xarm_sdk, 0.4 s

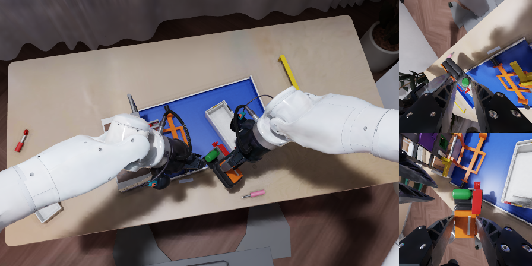R 359 -94 133, -16 52 -84, 51 -68 -52, 41. L 375 -8 166, -2 -55 -84, 48 73 -49, 25. Camera 172 15 999, 31 -4 -95, -14 -99 0
right.set_servo_cartesian([359.1, -93.8, 132.8, -148.2, -8.9, 31.3])
right.set_gripper_position(403)
left.set_servo_cartesian([375.4, -7.6, 166.4, -149.9, 14.4, 154.7])
left.set_gripper_position(243)

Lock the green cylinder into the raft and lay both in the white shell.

right.set_servo_cartesian([370.2, -94.6, 130.5, -155.8, -13.3, 41.7])
right.set_gripper_position(0)
left.set_servo_cartesian([377.5, 0.8, 202.4, -150.4, 14.8, 155.1])
left.set_gripper_position(240)
